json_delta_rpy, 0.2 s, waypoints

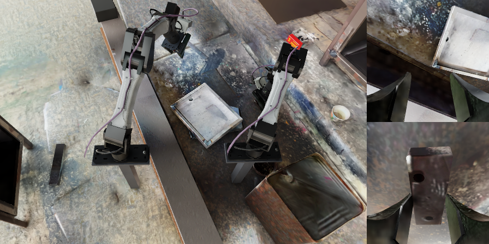R 361 -439 153, 9 6 -99, 48 -88 -1, 47. L 520 29 392, 33 -36 -87, -60 -79 9, 58. Camera -387 54 1296, 50 -4 -86, -3 -100 3

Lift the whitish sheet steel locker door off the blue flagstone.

{"right": {"position": {"x": -1.4, "y": 0.6, "z": -5.6}, "rotation": {"roll": 0.2, "pitch": 0.4, "yaw": 0.0}, "grip": 0.04}, "left": {"position": {"x": -29.2, "y": -1.5, "z": -24.5}, "rotation": {"roll": 1.4, "pitch": 5.4, "yaw": 15.9}, "grip": 0.81}}
